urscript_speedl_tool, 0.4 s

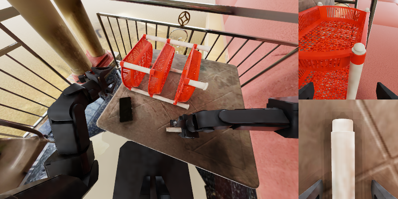R 161 498 103, -30 95 2, 4 0 100, 54. L -171 302 306, 51 19 84, 1 -98 21, 68. Base. Camera 511, 0 87 50, 100 1 0

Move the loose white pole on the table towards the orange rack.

speedl(in_tool([-0.017, -0.006, -0.048, 0.04, -0.07, 0.03]), a=5) # right
rq_move(114) # right
speedl(in_tool([0.000, 0.001, 0.000, 0.00, 0.00, 0.00]), a=5) # left
rq_move(81) # left
set_base([0.000, 0.000, 0.000])
